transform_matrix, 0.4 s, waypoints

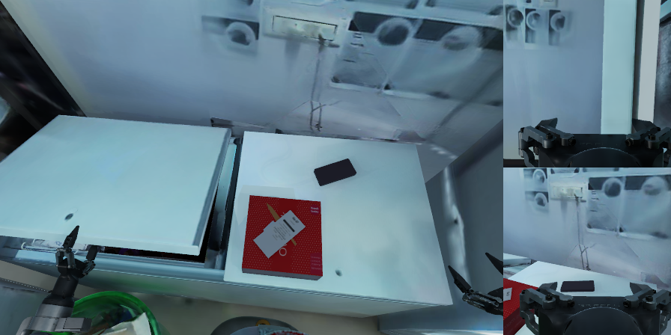R 306 -450 312, 88 37 -29, 38 -92 -1, 103. L 301 529 227, 100 1 -4, -4 -1 -100, 103. Camera 99 47 1011, 50 5 -86, 10 -99 0
right matrix: 0.273 0.381 0.883 0.306 0.103 -0.924 0.367 -0.450 0.956 -0.009 -0.292 0.312; gripper: 0.103
left matrix: 0.009 -0.039 0.999 0.301 -1.000 -0.013 0.008 0.529 0.013 -0.999 -0.039 0.227; gripper: 0.103

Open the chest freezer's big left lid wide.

left matrix: 0.007 0.008 1.000 0.341 -1.000 0.000 0.007 0.526 0.000 -1.000 0.008 0.320
